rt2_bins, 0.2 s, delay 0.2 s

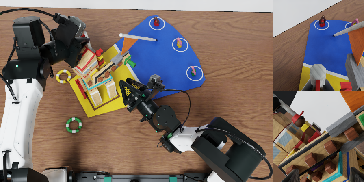R 313 55 188, 75 65 9, 50 -48 -72, 45. L 406 177 291, 66 -57 -49, -65 -76 0, 8. Camera 15 40 893, 36 -3 -93, 0 -100 3

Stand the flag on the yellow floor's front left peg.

0 128 128 128 128 128 128 140 128 128 128 128 127 128 236
